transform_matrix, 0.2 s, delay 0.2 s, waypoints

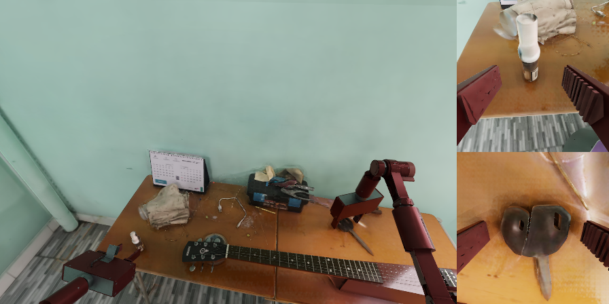R 573 -479 19, 0 -1 -100, 21 -98 1, 92. L 455 317 76, 77 -23 -60, -29 -96 0, 60. Base. Camera 102 1 781, 77 -3 -64, -3 -100 0
right matrix: 0.977 0.213 0.000 0.573 0.213 -0.977 -0.009 -0.479 -0.002 0.009 -1.000 0.019; gripper: 0.092
left matrix: 0.571 -0.286 0.769 0.455 -0.167 -0.958 -0.232 0.317 0.804 0.004 -0.595 0.076; gripper: 0.060
base: 0.000 0.000 0.000

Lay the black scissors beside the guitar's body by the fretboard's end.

right matrix: 0.976 0.217 -0.006 0.573 0.216 -0.976 -0.016 -0.479 -0.009 0.014 -1.000 0.017
left matrix: 0.581 -0.285 0.762 0.456 -0.169 -0.958 -0.230 0.317 0.796 0.005 -0.605 0.077
